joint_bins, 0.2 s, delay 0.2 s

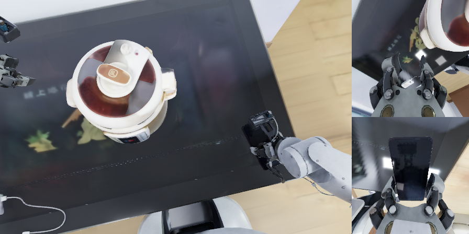R joints -97 -26 71 -128 -39 32 65, 277 -283 69, 26 4 -96, 20 -98 1, 87. L joints -25 -42 25 -57 -13 -39 -63, 571 368 325, 25 -24 -94, -70 -71 0, 49. Camera 237 35 919, 23 -5 -97, -22 -98 0

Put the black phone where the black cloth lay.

156 99 92 133 98 125 152 148 128 128 128 128 128 128 128 106
